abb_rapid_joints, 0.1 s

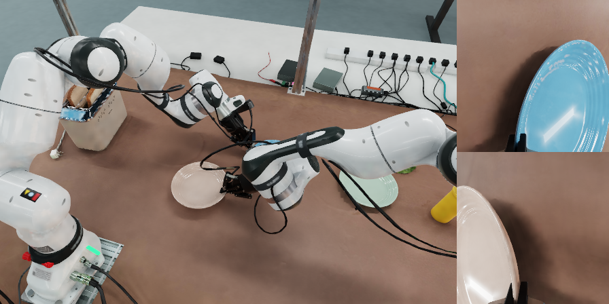R joints 25 59 48 -102 53 189 -14, 327 160 42, 0 71 -71, 1 -71 -71, 6. L joints -3 48 -26 -101 -41 142 28, 543 110 30, -18 -65 -74, -20 -71 68, 6. Camera -185 -17 894, 61 19 -77, 28 -96 -1
T_ROB_R: MoveAbsJ [24.9,58.6,48.0,-102.3,52.6,189.2,-14.0], vmax, fine, tool0;
T_ROB_R: g_MoveTo 5.6;
T_ROB_L: MoveAbsJ [-3.3,48.0,-25.9,-100.8,-41.4,142.0,28.3], vmax, fine, tool0;
T_ROB_L: g_MoveTo 5.6;

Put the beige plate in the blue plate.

T_ROB_R: MoveAbsJ [20.2,59.8,52.0,-105.3,52.2,191.1,-16.3], vmax, fine, tool0;
T_ROB_R: g_MoveTo 0.1;
T_ROB_L: g_MoveTo 0.0;
